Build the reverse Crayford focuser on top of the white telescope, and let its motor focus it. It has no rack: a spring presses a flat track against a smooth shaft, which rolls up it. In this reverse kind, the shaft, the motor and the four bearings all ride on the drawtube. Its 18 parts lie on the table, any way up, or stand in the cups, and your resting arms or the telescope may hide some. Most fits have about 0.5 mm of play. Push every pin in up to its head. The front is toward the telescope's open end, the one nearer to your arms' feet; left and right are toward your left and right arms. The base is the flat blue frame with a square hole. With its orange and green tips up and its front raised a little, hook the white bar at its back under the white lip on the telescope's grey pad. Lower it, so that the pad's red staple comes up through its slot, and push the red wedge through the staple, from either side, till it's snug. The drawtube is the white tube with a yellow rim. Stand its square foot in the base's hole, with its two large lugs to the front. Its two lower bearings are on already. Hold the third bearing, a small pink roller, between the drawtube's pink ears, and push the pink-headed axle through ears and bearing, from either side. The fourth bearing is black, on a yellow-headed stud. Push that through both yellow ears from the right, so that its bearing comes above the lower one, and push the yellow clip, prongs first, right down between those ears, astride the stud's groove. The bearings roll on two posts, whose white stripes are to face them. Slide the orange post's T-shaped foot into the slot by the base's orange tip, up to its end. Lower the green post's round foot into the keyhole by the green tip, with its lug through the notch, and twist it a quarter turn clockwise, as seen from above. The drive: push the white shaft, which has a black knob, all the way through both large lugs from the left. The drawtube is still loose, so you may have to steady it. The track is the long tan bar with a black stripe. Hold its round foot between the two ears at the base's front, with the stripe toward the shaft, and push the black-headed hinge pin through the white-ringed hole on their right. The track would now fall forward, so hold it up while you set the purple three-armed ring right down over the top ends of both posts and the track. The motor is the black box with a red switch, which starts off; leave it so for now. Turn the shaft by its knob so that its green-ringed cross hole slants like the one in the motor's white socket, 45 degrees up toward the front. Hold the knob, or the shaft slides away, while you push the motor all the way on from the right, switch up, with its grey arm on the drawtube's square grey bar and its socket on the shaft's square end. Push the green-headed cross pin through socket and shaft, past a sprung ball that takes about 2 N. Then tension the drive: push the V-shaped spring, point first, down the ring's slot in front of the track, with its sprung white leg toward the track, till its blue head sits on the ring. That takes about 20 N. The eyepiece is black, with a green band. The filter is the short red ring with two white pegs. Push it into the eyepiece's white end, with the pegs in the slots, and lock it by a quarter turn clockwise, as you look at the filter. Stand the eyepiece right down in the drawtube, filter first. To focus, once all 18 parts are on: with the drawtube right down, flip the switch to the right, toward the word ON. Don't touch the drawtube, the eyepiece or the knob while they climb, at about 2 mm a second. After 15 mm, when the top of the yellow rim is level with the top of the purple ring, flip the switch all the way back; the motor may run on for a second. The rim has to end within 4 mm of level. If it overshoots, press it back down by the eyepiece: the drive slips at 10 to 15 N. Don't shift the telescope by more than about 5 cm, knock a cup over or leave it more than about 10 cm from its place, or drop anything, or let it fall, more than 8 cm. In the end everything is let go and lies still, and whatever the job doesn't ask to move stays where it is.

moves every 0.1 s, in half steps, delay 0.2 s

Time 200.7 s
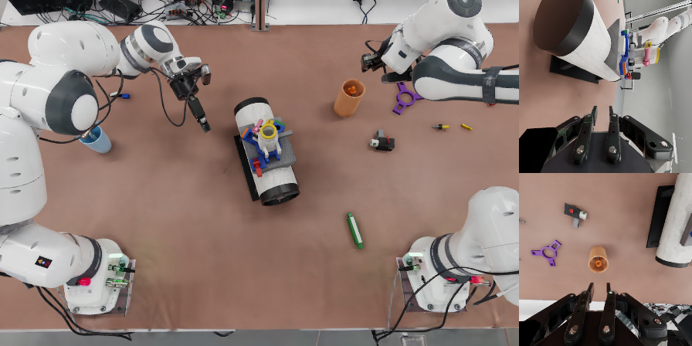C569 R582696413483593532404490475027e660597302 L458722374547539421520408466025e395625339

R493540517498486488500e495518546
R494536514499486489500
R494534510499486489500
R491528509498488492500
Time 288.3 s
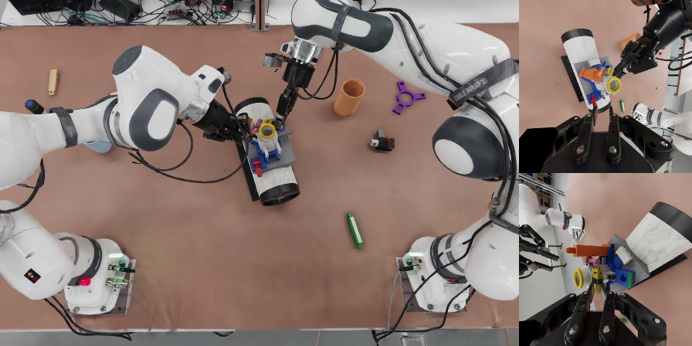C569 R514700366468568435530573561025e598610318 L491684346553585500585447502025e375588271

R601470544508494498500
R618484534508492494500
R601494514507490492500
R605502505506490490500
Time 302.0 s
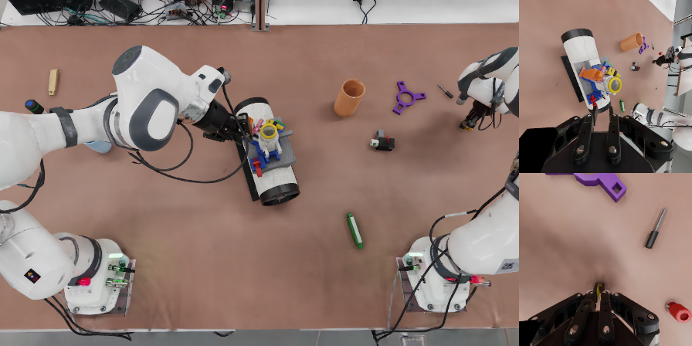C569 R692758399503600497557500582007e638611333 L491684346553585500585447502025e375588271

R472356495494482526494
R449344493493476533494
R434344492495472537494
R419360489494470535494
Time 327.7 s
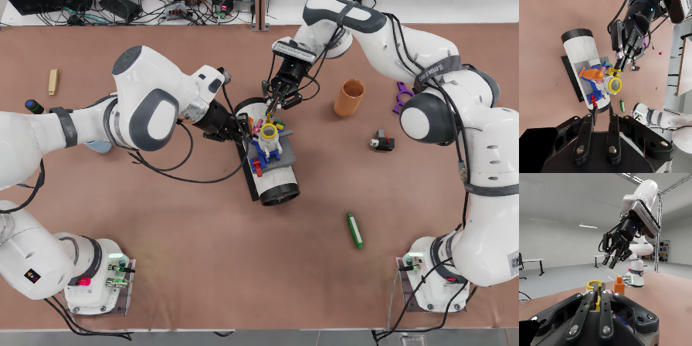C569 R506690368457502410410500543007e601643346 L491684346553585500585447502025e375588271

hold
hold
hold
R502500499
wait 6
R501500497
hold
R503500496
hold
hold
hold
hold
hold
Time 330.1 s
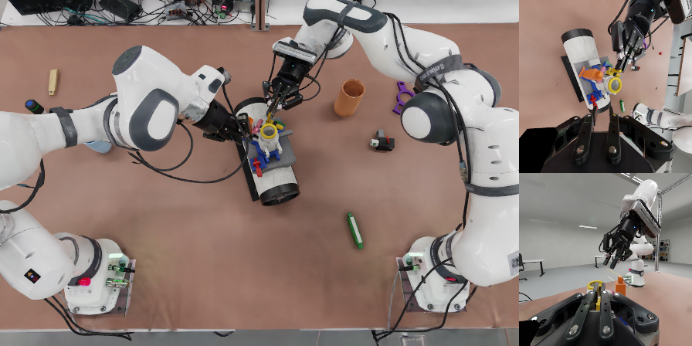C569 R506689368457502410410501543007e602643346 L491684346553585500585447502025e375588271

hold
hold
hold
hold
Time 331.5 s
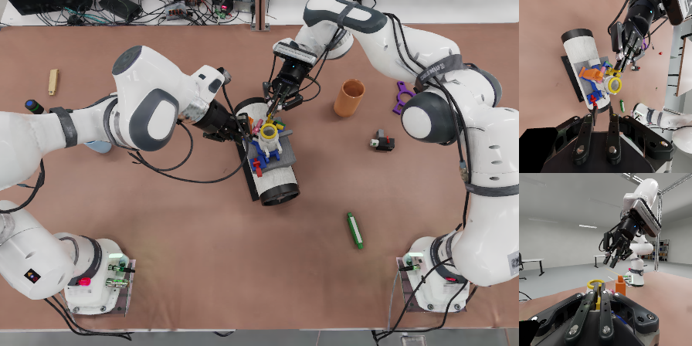C569 R506690368456502410410500544007e602643346 L491684346553585500585447502025e375588271

R498510501
R498510501
R498510501
R498508501
R498508501
R498506501
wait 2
R498494501
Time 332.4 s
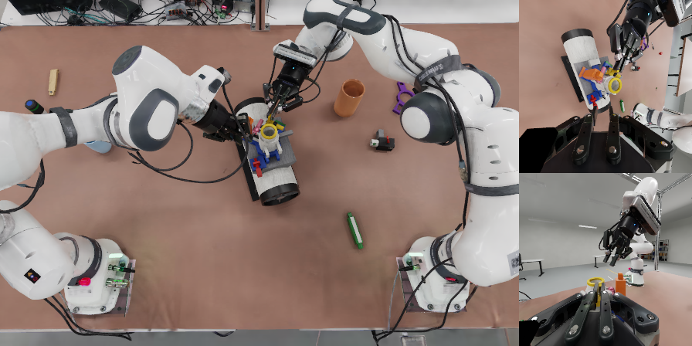C569 R507692368456502410410500544007e602643346 L491684346553585500585447502025e375588271

R498494501
R498496501
hold
hold
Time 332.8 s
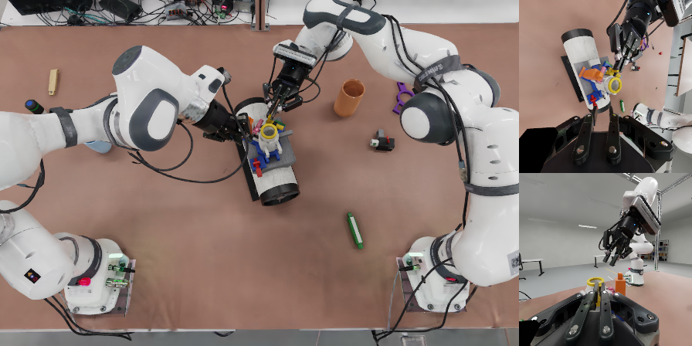C569 R506692368456502410410500544007e601644346 L491684346553585500585447502025e375588271

hold
hold
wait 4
R500502500
R500504500
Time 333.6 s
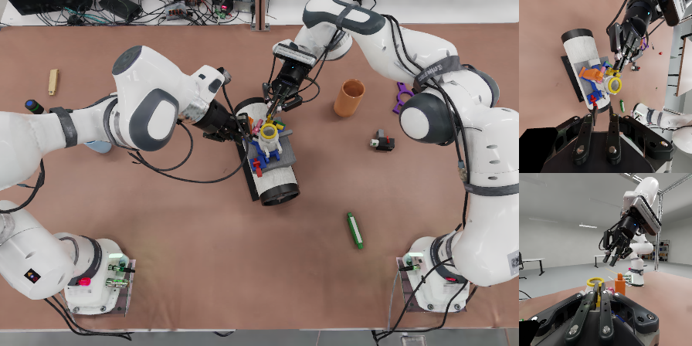C569 R506692368457502410410500543007e601644346 L491684346553585500585447502025e375588271

R500506500501498497494
R500508500
R500508500
R498510501
R500510500501500497494
R500510500
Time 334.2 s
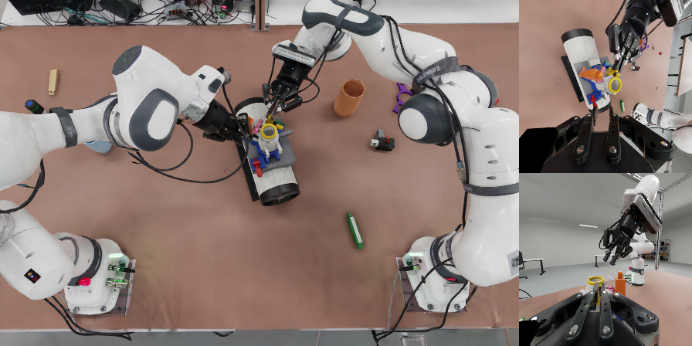C569 R506693368457503410410500543007e601645346 L491684346553585500585447502025e375588271

R500506500
R498506501
R498506501
R498506501
R500506500
R500506500
R500506500
R500506500
R500506500
R500506500
R500506500
R500506500
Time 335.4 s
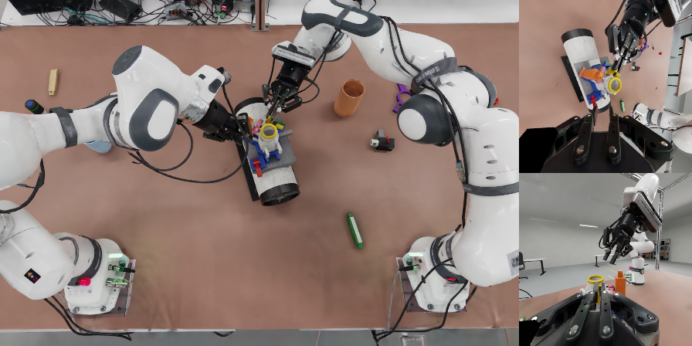C569 R506694368457503410410501543007e601645346 L491684346553585500585447502025e375588271

R500506500
R500506500
R500506500
R500506500502500499514
R499506498502500499514
R499506498502500499514
R497496499501500502505
R497494499
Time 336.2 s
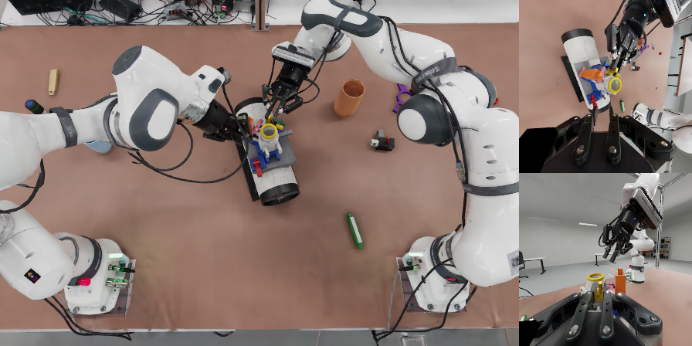C569 R506695368457505410410501543018e601645346 L491684346553585500585447502025e375588271

R498492501
R500492500
R501492502
R501492502
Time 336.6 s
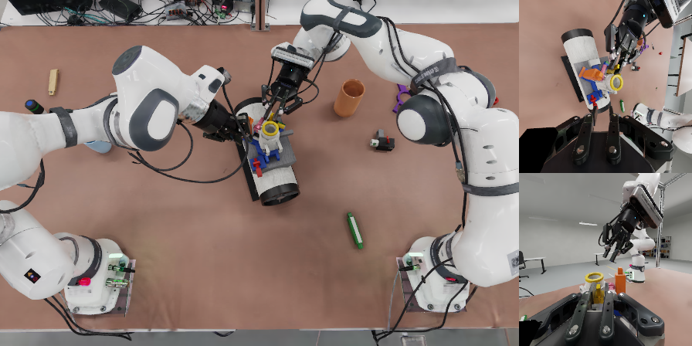C569 R506695368458505410409501542021e600645346 L491684346553585500585447502025e375588271

R501492502
R501492502
R500492500
R500492500
R507488512496500502500
R513486525
R532478542498498501500
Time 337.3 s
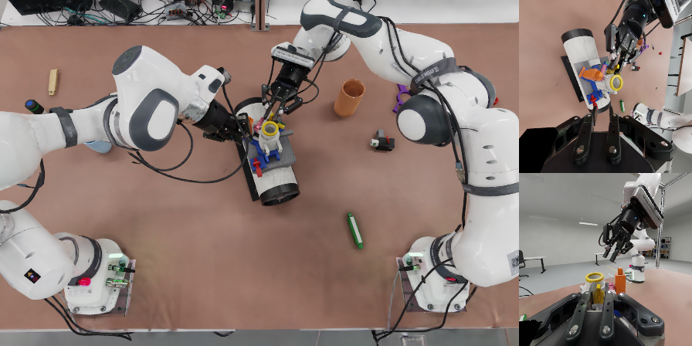C569 R506695368458505410409500542021e601646346 L491684346553585500585447502025e375588271

R550474555498494501500
R572474541504484498500
R587478522510478497500
R591484501513472495500
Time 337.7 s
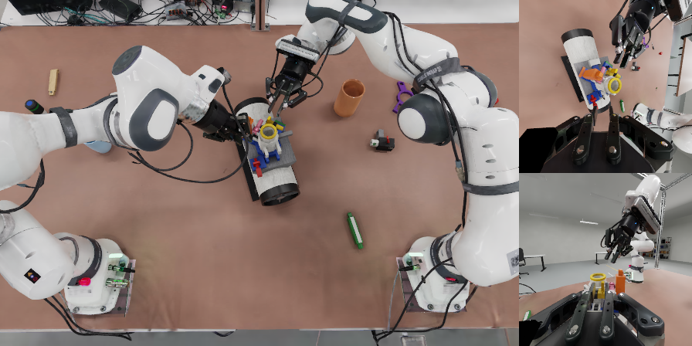C569 R510692373458507409409498542021e602646347 L491684346553585500585447502025e375588271

R589496480516472496500
R589510463516470496500
R590516452518472495500
R566510458512480496500
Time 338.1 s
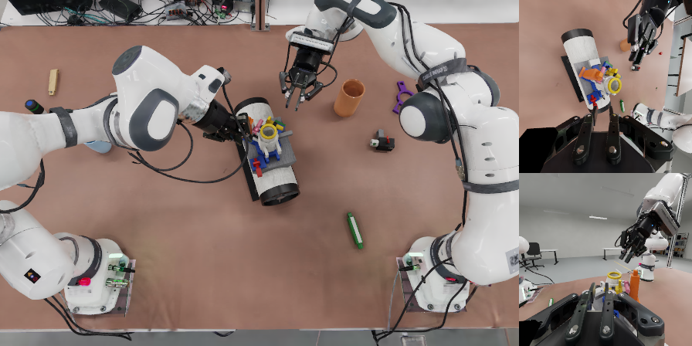C569 R525691374471515405404496529021e604646348 L491684346553585500585447502025e375588271

R563516448510482497506
R565524440509482495506
R572536432512480496506
R555528441507486496500
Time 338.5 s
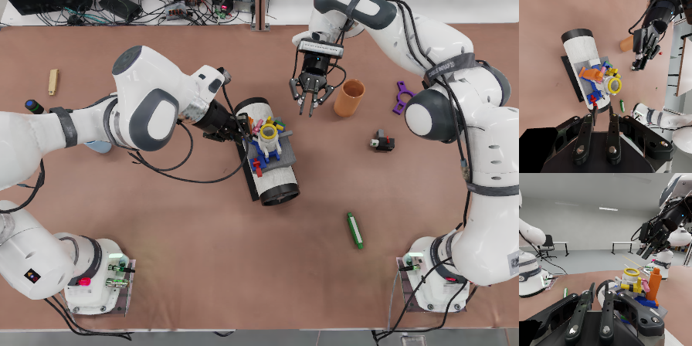C569 R533694370480522404402495520023e604641346 L491684346553585500585447502025e375588271

R551532439507486496500
R555538437510486497500
R561550431512484496500e517430464
R550536441510488497500e519442472
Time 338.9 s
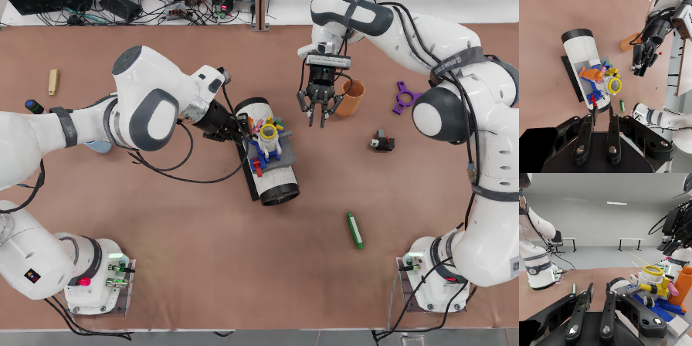C569 R542700362489527404401495510027e605633342 L491684346553585500585447502025e375588271

R548536438508488498505
R550538437508488498505
R557548433508486498505
R547536443506490499500
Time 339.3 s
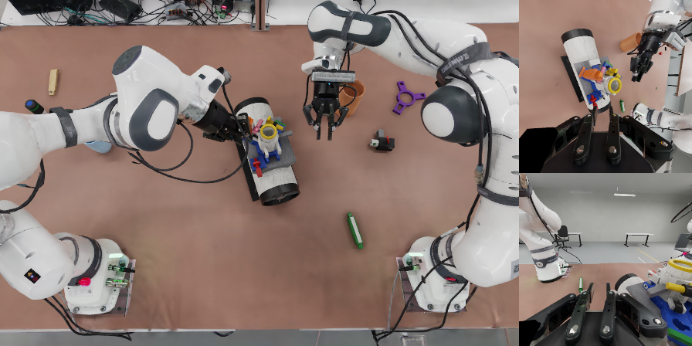C569 R548707357495532405400496504029e605627339 L491684346553585500585447502025e375588271

R545542440508488498500e528460480
R545548440508488498500e529462482
R548554433511486499500
R541538446506490499500
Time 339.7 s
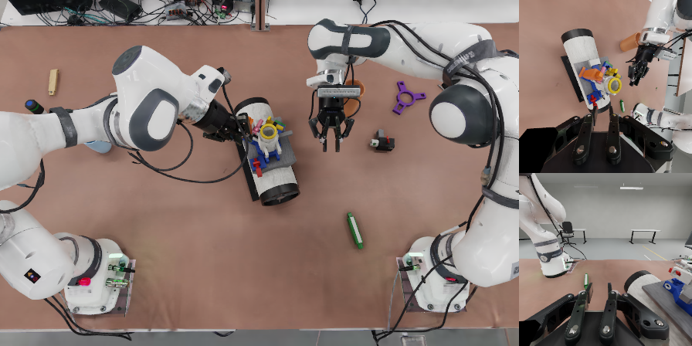C569 R554715350500536407400497498032e606623336 L491684346553585500585447502025e375588271

R543542445506490499500
R544546447508488498500e532474492
R546558441511486499500e534476495
R537540451507490501500
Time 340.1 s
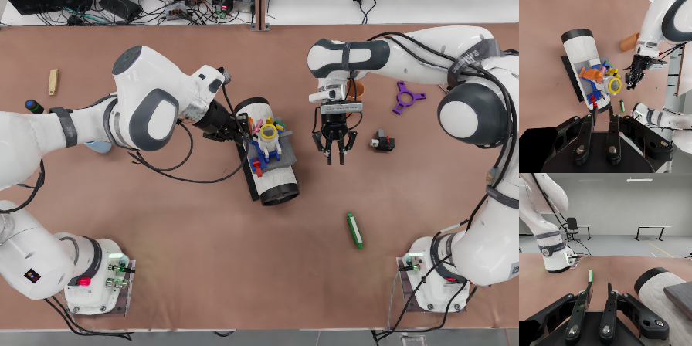C569 R559723343506539408400498493032e608620335 L491684346553585500585447502025e375588271

R537542451506490499500
R540548451508490498500
R542556450509488500500e528490501
R534544454507490501500e534492504
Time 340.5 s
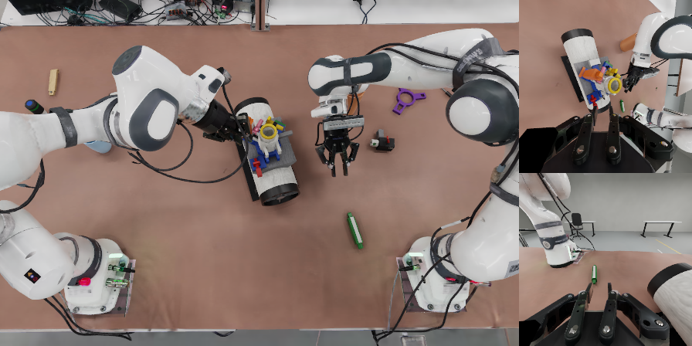C569 R564734337511543411401499487032e611619336 L491684346553585500585447502025e375588271

R529536457504490500500
R525532466504494500500
R523532472505494497500
R520530473504494498500e534508516
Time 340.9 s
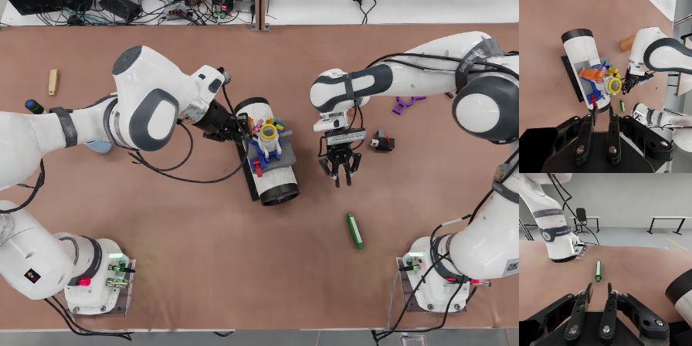C569 R568741332516546413402499482032e613619336 L491684346553585500585447502025e375588271

R516526475504494498500e539510522
R511520478
R507518483
R507520483501500497500
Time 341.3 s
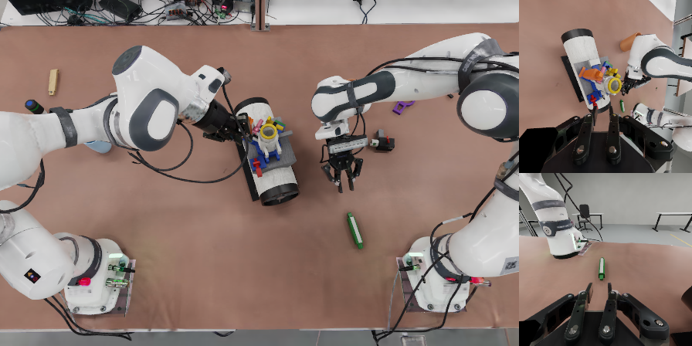C569 R571745329519549415403499478032e615620337 L491684346553585500585447502025e375588271

R507520483e533518523
R506520481e537520526
R502512483
R500508487
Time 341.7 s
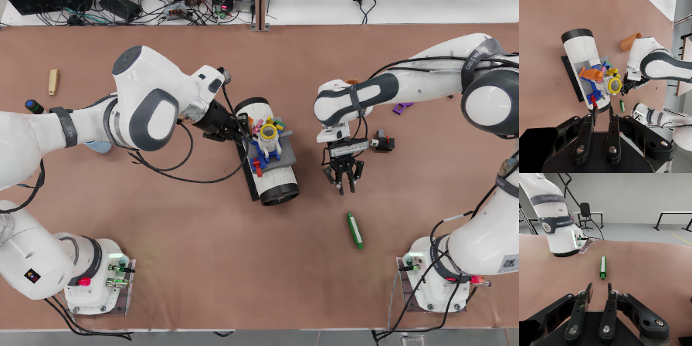C569 R572747328520550416403499477032e617620339 L491684346553585500585447502025e375588271

R500506491
R498502492
R497502490
R495500491
